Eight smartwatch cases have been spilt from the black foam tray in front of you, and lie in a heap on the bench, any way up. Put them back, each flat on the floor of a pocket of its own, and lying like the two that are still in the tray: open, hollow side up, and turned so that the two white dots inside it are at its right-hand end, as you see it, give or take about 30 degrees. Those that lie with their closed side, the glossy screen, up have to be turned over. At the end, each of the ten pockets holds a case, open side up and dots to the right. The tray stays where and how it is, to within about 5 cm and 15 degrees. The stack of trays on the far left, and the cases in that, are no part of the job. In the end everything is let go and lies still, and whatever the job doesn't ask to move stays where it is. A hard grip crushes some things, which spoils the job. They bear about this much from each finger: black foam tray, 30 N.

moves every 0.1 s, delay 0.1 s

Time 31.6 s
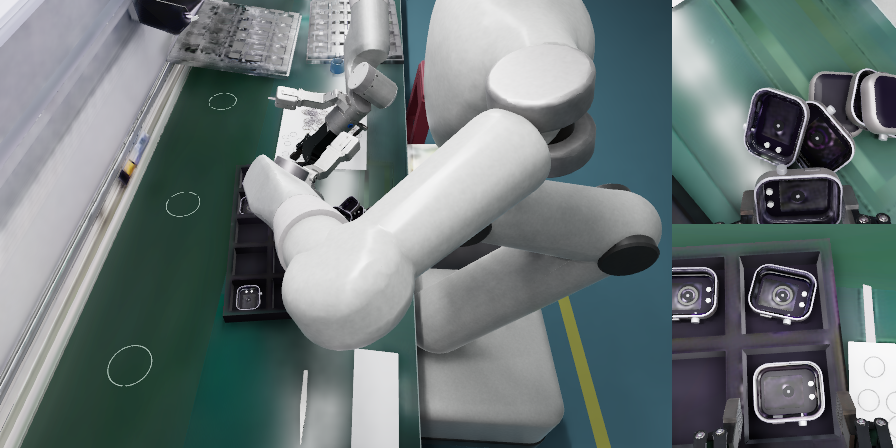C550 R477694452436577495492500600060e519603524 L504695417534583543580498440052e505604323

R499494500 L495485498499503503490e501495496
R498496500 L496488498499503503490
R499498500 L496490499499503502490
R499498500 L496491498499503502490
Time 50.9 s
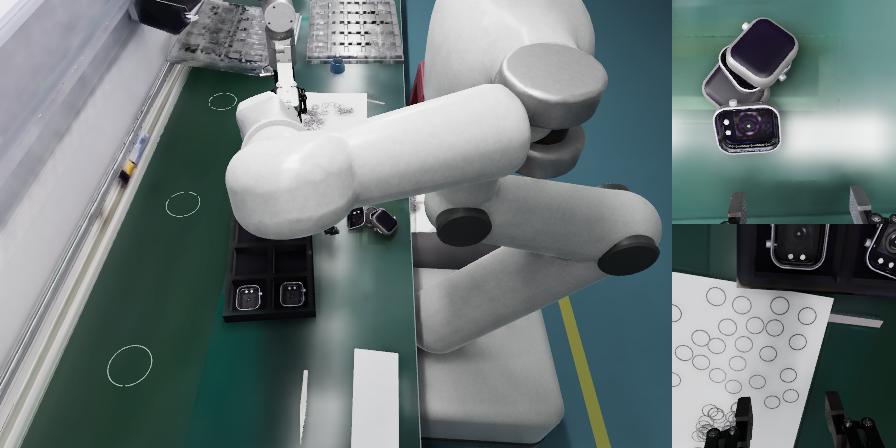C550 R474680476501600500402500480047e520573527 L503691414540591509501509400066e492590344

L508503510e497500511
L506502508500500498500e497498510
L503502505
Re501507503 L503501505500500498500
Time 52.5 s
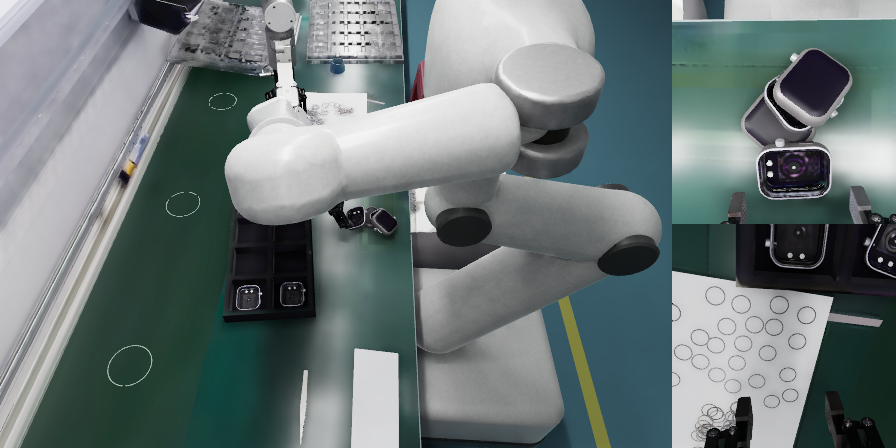C550 R474680476500600500402500480047e521575528 L512699423545589510503510401066e491596352

L508515501
L506511500
L503506500499500500472
L500502500499500500472
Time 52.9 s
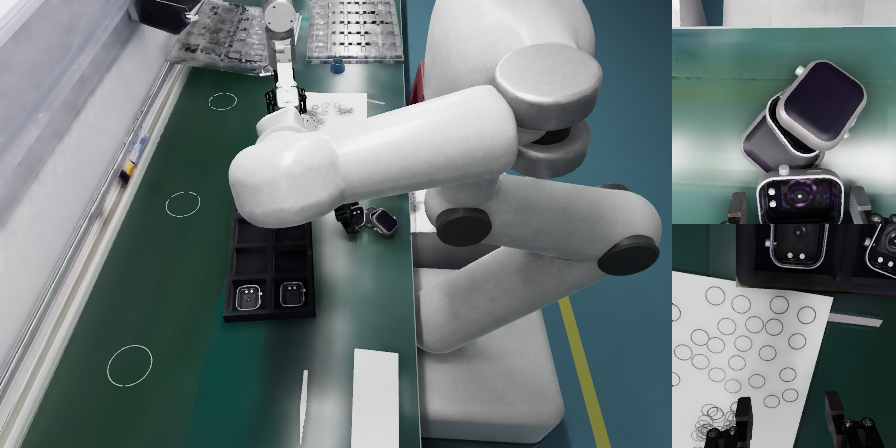C550 R474680476500600500402500480047e521575528 L514703424545589510503509400058e491599353

L500501500500500500481
L500501499500500500487
L500500499500500500487
L500500499500500500487
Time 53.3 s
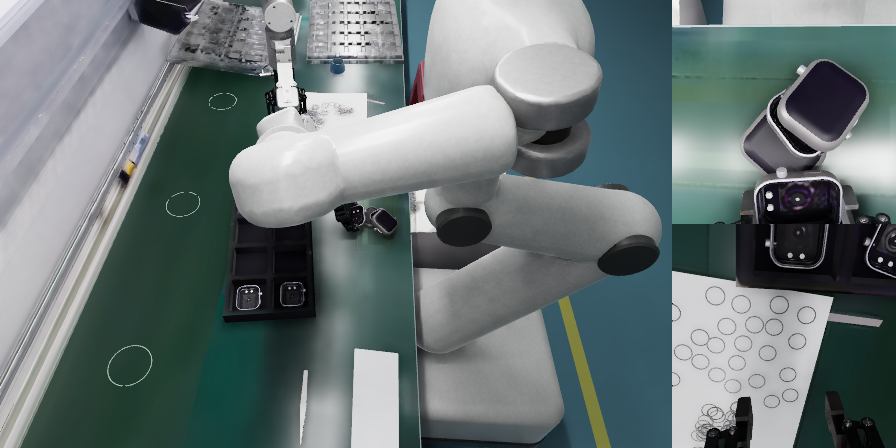C550 R474680476500600500402500480047e521575528 L514703424545589510503509400052e491598353

L498490498
L496480498
L487471493
L481469486
L474469480
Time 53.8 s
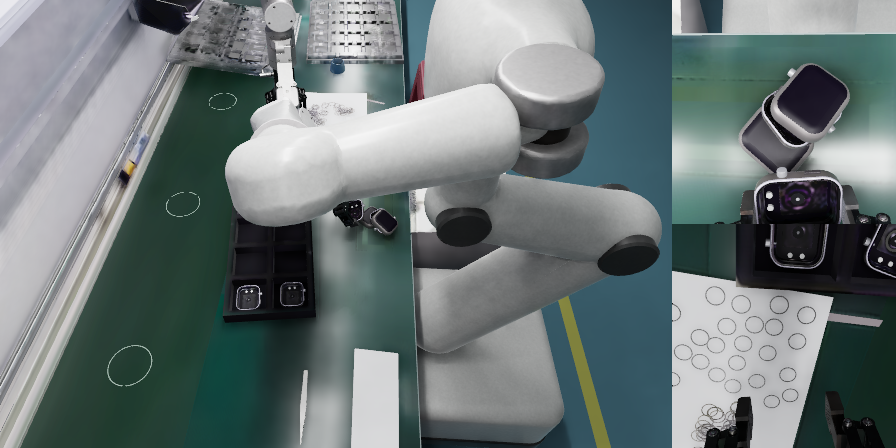C550 R474680476500600500402500480047e521575528 L510694420546589509503509400052e491594349

L472471478
L482482487
L493493497
hold
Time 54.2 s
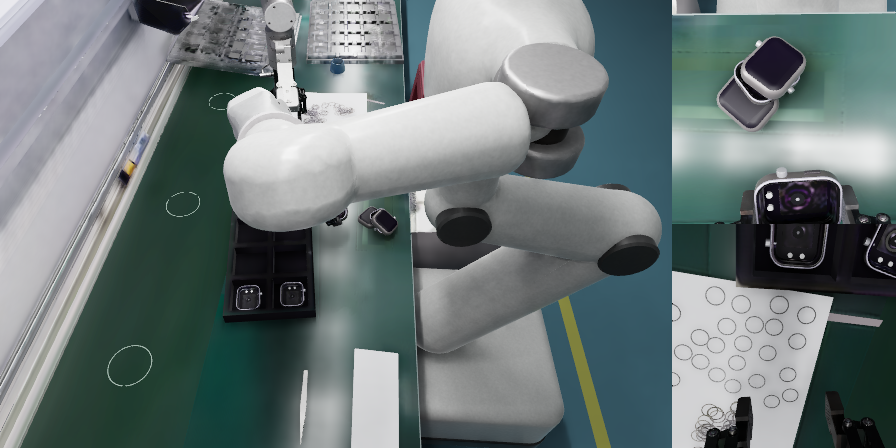C550 R474680476500600500402500480047e521575528 L504687414545589510503509400052e492587343

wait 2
L488499490498499506490
L476499480497498511490
L478498481498499510490
L478498481498499510490
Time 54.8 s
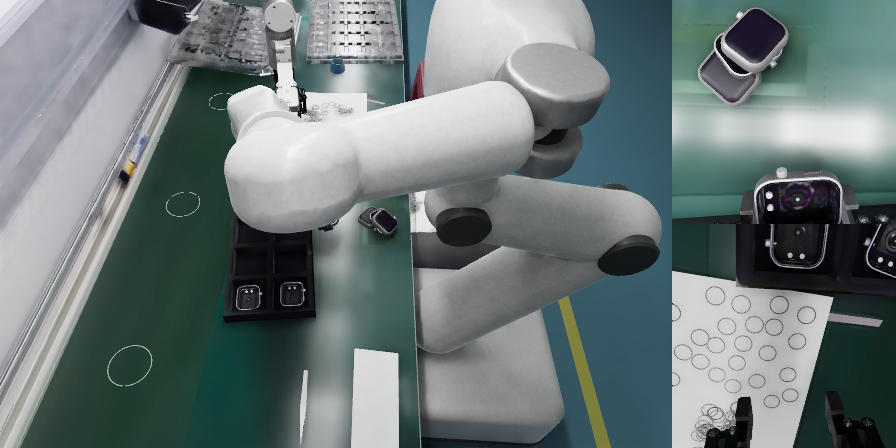C550 R474680476500600500402500480047e521575528 L497686409535593508503507400052e494584339

L475498478497498512490
L479498482497498510490
L481502483498498509490e504489493
L480505483498499510490
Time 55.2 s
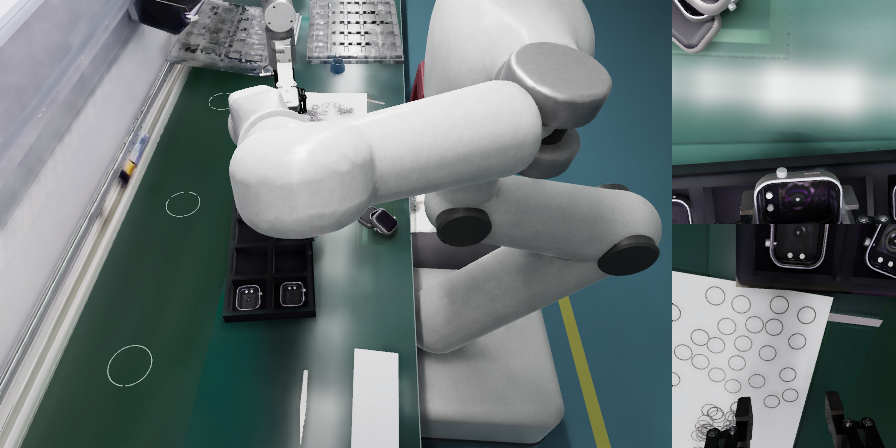C550 R474680476500600500402500480047e521575528 L489686402521598505505504400052e495580335

L481505482497499510490
L490503491498499505490
L493506493499499504490
L492508493499499505490
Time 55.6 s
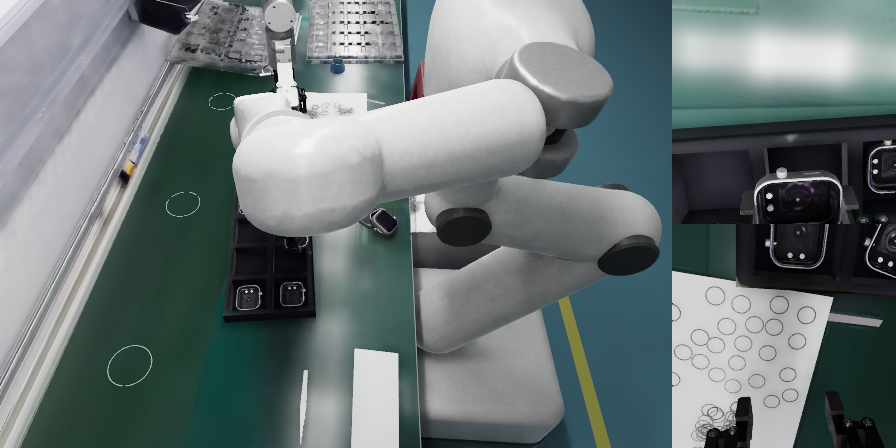C550 R474680476500600500402500480047e521575528 L483688397510599502506502400052e496578333

L494509492499499505490
L496508494499499503490
L498507495499499502490
L497506496499500503490
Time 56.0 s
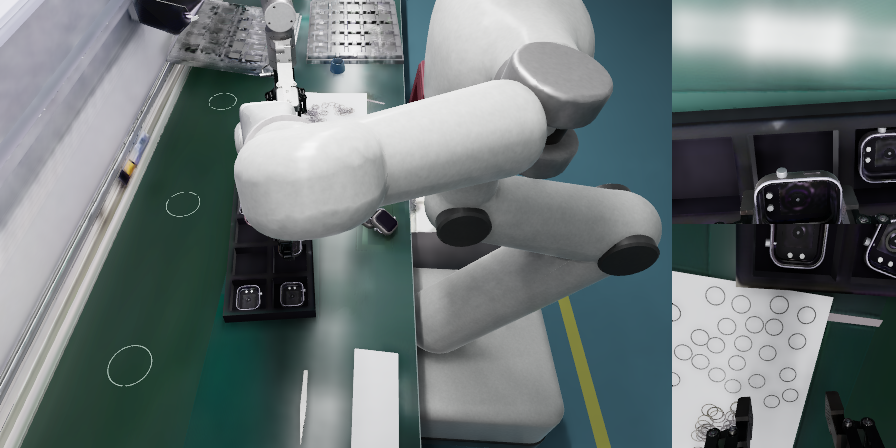C550 R474680476500600500402500480047e521575528 L481690395505600501507501400052e497579333

L497506496499500503490
L497507495499499502490e501508495
L498506496499499502490e502509495
L500503499
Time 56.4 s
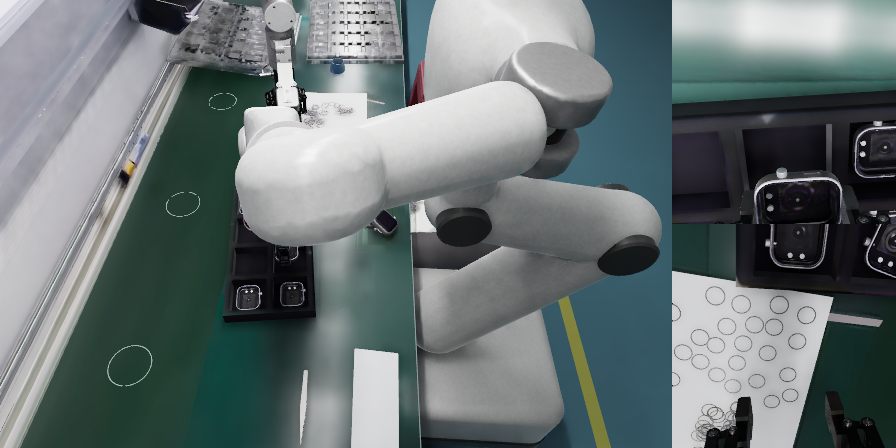C550 R474680476500600500402500480047e521575528 L479692393501600500508499400052e497580332

L501501500
hold
hold
L503508503501500499490
L505515507
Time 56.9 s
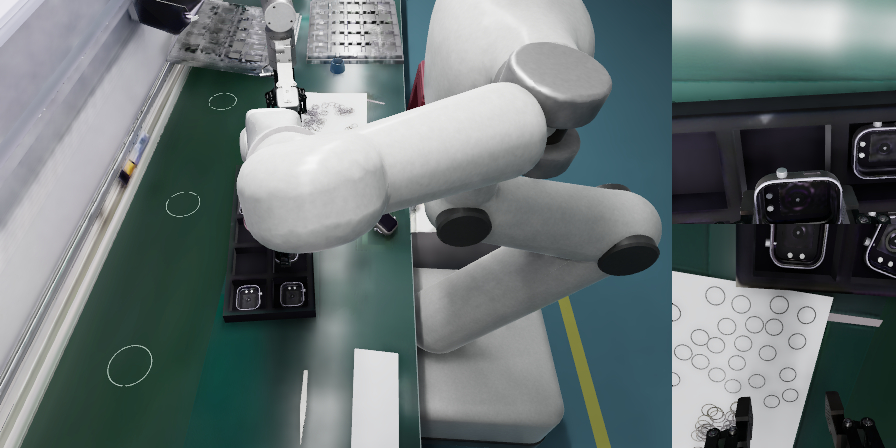C550 R474680476500600500402500480047e521575528 L479693393501600500508500400052e497582332

L504517505
L503515502
L501510500
L501506500
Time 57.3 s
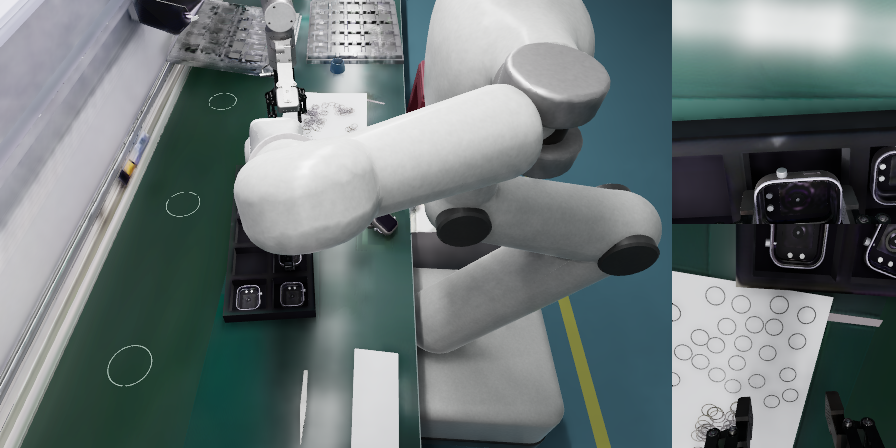C550 R474680476500600500402500480047e521575528 L481699395501600501508500400052e496585334

L499503499500500499514
L499502499500500499509
L500501500500500500506
hold
